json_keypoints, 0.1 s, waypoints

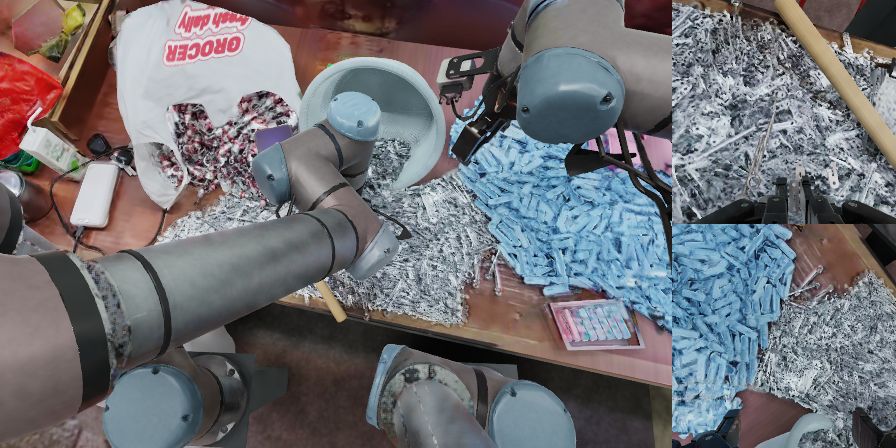R 413 -217 233, 1 0 -100, -69 72 0, 88. L 342 22 25, -18 11 -98, -6 99 12, 13. Camera 73 -9 753, 35 4 -94, 4 -100 -3
{"right": {"points": [412.5, -216.5, 352.6, 450.3, -255.4, 232.8, 375.8, -177.8, 232.4]}, "left": {"points": [362.9, 9.4, 142.1, 340.5, 38.6, 26.7, 342.6, 6.1, 22.8]}}

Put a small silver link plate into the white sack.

{"right": {"points": [412.2, -216.3, 352.5, 449.8, -254.4, 232.4, 374.8, -177.2, 232.6]}, "left": {"points": [363.6, 10.2, 142.8, 340.5, 33.6, 26.9, 341.7, 13.8, 24.4]}}
